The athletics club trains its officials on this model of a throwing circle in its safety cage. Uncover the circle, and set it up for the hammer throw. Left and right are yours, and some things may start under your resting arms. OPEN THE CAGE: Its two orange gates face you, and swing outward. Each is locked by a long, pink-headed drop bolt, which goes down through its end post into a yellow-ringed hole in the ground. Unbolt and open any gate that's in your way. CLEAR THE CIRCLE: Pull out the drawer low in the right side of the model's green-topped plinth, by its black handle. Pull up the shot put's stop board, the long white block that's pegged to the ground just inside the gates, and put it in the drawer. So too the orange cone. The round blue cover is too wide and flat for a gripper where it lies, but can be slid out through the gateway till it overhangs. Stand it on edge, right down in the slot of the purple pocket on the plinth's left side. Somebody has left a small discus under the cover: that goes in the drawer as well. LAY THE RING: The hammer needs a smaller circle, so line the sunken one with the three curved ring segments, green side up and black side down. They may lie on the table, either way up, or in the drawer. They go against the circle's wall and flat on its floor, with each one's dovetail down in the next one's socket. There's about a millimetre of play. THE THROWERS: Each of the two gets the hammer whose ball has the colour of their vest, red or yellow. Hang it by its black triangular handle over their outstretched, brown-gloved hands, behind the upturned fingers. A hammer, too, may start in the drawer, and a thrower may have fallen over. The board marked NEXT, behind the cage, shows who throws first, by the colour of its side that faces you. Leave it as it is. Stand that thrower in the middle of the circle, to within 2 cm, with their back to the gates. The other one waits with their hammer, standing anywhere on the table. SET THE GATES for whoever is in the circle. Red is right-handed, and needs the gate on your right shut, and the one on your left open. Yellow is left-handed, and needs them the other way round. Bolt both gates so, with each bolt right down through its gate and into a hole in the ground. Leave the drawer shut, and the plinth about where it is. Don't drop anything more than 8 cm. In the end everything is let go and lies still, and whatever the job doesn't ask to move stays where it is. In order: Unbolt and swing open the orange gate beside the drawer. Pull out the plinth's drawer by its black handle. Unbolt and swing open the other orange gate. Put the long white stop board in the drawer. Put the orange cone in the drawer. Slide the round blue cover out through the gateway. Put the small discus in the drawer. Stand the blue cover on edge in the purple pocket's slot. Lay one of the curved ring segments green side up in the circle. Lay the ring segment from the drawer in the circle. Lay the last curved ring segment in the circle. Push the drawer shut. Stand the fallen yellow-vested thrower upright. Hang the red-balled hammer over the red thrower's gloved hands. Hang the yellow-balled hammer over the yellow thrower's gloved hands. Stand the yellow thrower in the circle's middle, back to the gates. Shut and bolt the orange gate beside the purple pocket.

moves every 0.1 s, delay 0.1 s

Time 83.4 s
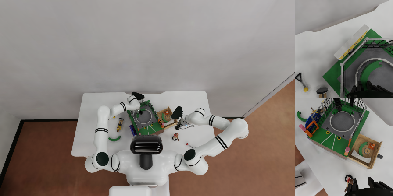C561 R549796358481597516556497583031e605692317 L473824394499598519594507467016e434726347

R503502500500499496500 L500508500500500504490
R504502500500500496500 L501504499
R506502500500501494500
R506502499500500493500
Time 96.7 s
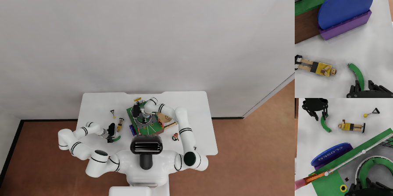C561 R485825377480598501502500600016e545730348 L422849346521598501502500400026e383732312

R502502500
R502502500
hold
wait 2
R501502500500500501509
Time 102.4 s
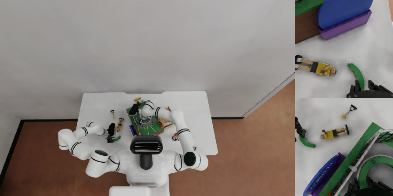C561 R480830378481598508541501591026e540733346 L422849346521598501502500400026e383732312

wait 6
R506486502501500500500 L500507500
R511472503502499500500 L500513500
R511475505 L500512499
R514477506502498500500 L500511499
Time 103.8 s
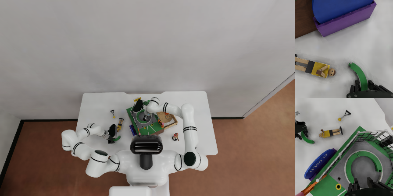C561 R489814381481597512537495593026e553722350 L422856346521598501502500400026e385738313

R523484506503497500474 L500501500500500500482
R530480511504497500487 L499501500500500500491
R518489506 L499500500500500500492
R519494507502499500500 L499500500500500500492
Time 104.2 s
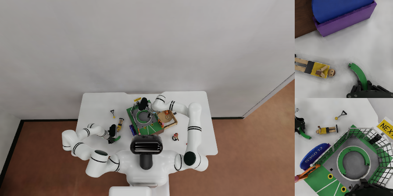C561 R499807385481597516533491594000e563717349 L422857346521598501503500400016e385738313

R527494509503496500500 L499500500500500500492
R535492513504497500500e534502492
R534499512505497501500e533507490
R534505512505496501500
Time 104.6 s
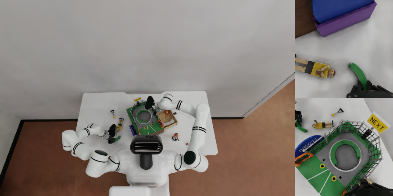C561 R510804389480596521527485595000e573716347 L422857346521598501503500400016e385738313

R535508511504496500500
R521504507
R519508507503499501500
R524514509504497501500
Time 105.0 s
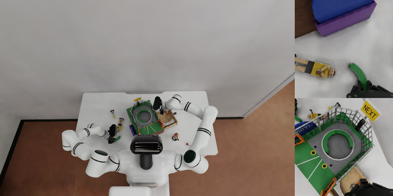C561 R521806392479595524522481596000e582718344 L422857346521598501502500400016e385738313

R534518511504498499500
R520511506
R519513506502499500500 L500490500
R524518509504496501500 L500481500
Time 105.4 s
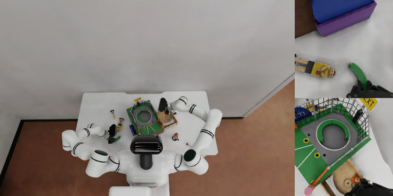C561 R530811396478593528518475595000e588721340 L422857346521598501502500400016e385738313

R533523510504498500500e517520485 L501476501
R520515505 L501484502
R516514505502500501500 L500494502
R520519508503497501500
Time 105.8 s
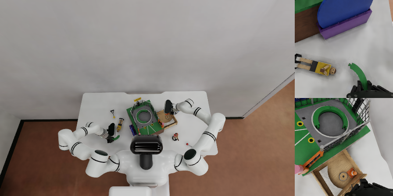C561 R539818400476592532512470595000e593727335 L422850346521598501503500400016e383733312

R530525508503499500500 L502499500
R516515504 L502499501
R516515504502500501500 L502499501
R521520508503497501500
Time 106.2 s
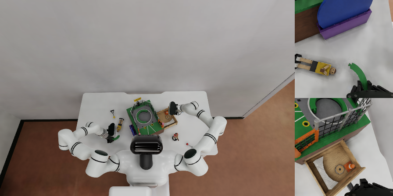C561 R547825403475590536509466593000e596732331 L422850346521598500503500400016e383732312

R527525507503499500500
R516515505
R512512503501501501500
R513512505502500501500
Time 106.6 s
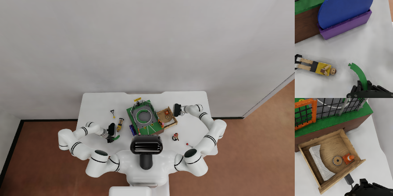C561 R555832406474589538505462592000e596737329 L422849346521598501502500400016e383732312

R514514502501500500500
R511510502
R508508502501501501500
R507507501
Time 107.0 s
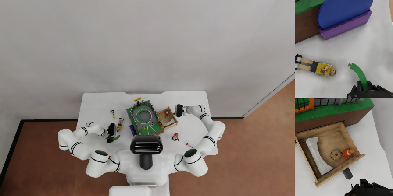C561 R559836407474588539503460592000e596740328 L422849346521598501502500400016e383732312

R507507500501500500500
R506506501
R507506500
R506506501
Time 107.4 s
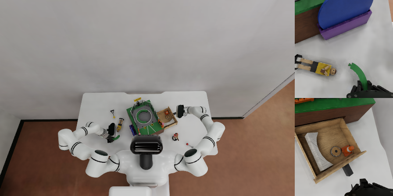C561 R561838408473587541502458591000e595742327 L422849346521598501502500400016e383732312

R505505500
R503503498
R502502499
R502502499
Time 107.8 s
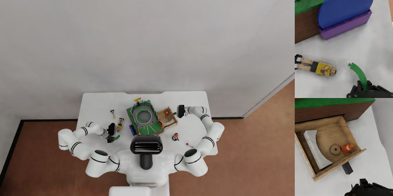C561 R562839408473587541503458591000e594743327 L422849346521598501502500400016e383732312

R502502499
R501501499
R501501498
hold
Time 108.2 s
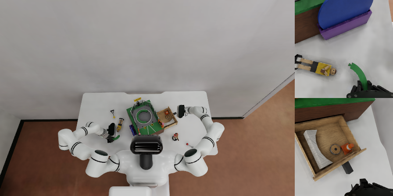C561 R563839408473587541503458591000e594744327 L422849346521598501502500400016e383732312

hold
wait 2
L510480507500491501490
L519459513499483501490
L524450519501485500490
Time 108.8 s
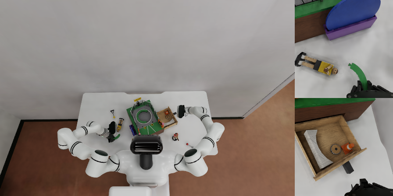C561 R563839408473587541503458591000e594744327 L425844347521598502514499401016e382729314

L523452518501485501490
L527455517500485501490
L531456518500485501490
L535459519501484501490
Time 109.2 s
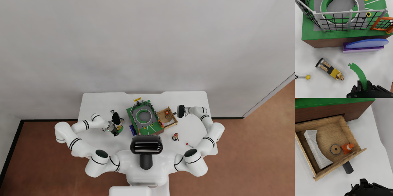C561 R563839408473587541503458591000e594744327 L435827354520598506537498407016e383719319

L537461519501485500490
L541466520501486500490
L545469520500484500490
L542479517500487500490
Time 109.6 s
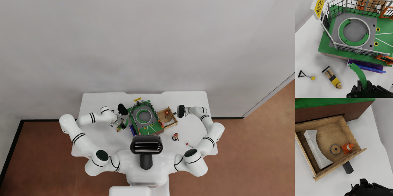C561 R563839408473587541503458591000e594744327 L452809363517598511564498423016e393712330

L536486515501490500490e530504523
L532490513500490501490e529505520
L521494509500494500490
L522499510500494500490
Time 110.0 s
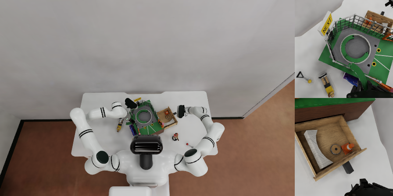C561 R563839408473587541503458591000e594744327 L466803369515598514576498435016e405712340

L527502513500489501490
L535501514500489500490
L522501508500494500490
L519507509500494501490
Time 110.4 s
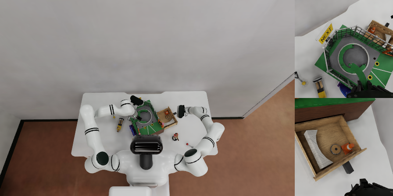C561 R563839408473587541503458591000e594744327 L477803374513598516585498447016e417713345

L523514514500490501490
L530516515500490500490
L520511508500494500490
L517515508500494501490
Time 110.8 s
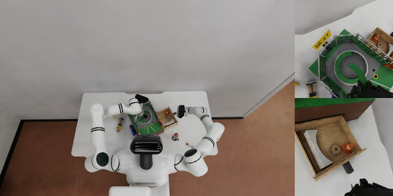C561 R563839408473587541503458591000e594744327 L486807379510598518591498459016e429717348

L518522513500490501490
L522525512500490501490
L516518507500494501490
L511516505500496501490
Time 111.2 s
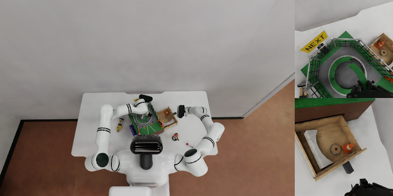C561 R563839408473587541503458591000e594744327 L493815384507598519596499471016e440722348

L506517506501496501490
L506517504501497500490
L505514503500498500490
L503511503500498500490
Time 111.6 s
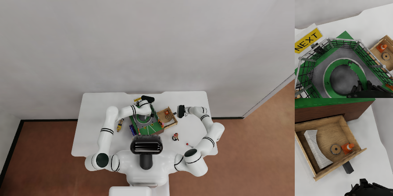C561 R563839408473587541503458591000e594744327 L496821387506598520597499476016e446725347

L503509502500498501490
L503508502
L503507501500499500490
L502507501
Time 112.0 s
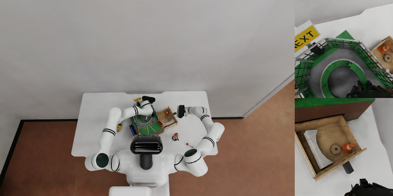C561 R563839408473587541503458591000e594744327 L498824388505598520598500478016e449728346

L501508502500498501490
L500506501
L501502499
hold
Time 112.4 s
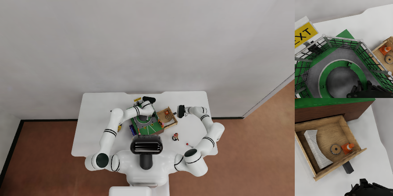C561 R563839408473587541503458591000e594744327 L498826388504598520598500481016e451729345

hold
hold
L499503500500500500509
L499506500
L499506500
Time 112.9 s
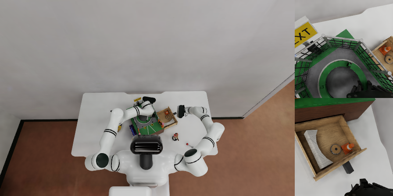C561 R563839408473587541503458591000e594744327 L499827388504598520598500480016e452729345

L499504500
L499502501
L499502501
L499502500
